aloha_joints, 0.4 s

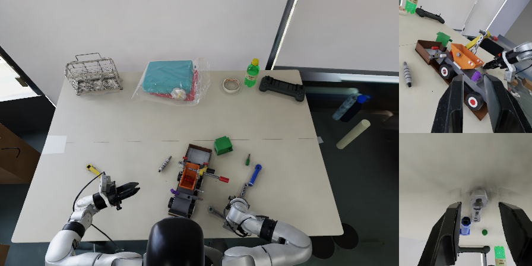R joints -27 -77 54 -41 -63 9 75, 226 -203 23, 44 -22 -87, 45 89 0, 38. L joints -18 84 -45 7 -98 -11 -70, 256 170 137, 37 -93 1, -82 -33 47, 20. Camera -5 -37 995, 48 -2 -88, -3 -100 1
[-0.308, 1.470, -0.787, 0.117, -1.717, -0.185, -1.220, 0.25, -0.468, -1.339, 0.948, -0.718, -1.096, 0.150, 1.307, 0.45]

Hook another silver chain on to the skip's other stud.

[-0.308, 1.470, -0.787, 0.117, -1.717, -0.185, -1.220, 0.24, -0.470, -1.312, 0.968, -0.638, -1.114, 0.128, 1.256, 0.41]
